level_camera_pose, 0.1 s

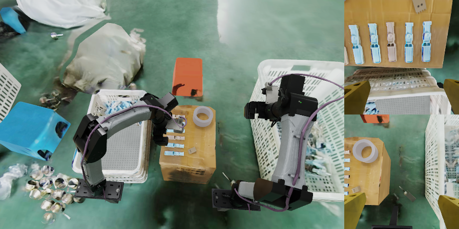R 360 642 404, 3 89 46, 100 1 -7, 94. L -21 831 410, 22 98 -1, -7 0 -100, 93. Camera 1252, 1 85 53, 100 -1 0
R590660351503589546600501493094 L495708353522598499493500400093

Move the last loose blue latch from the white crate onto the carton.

L495705353525597498493500400094
